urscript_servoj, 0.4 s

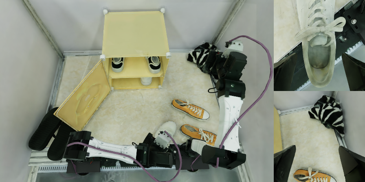R joints -15 71 85 -36 1 0, 359 -398 374, 90 -24 -37, -26 -96 -1, 85. L joints -99 103 77 -41 -31 -54, 6 -99 108, 47 -42 -78, -63 -78 4, 84. Camera -113 4 996, 47 -1 -88, -3 -100 0
servoj([-0.2587, 1.2359, 1.4851, -0.6245, 0.0140, 0.0022]) # right
rq_move(1) # right
servoj([-1.7266, 1.7947, 1.3449, -0.7182, -0.5378, -0.9392]) # left
rq_move(4) # left

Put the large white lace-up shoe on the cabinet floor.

rq_move(0) # right
servoj([-1.7038, 1.9220, 1.3206, -0.6348, -0.5365, -0.9272]) # left
rq_move(1) # left
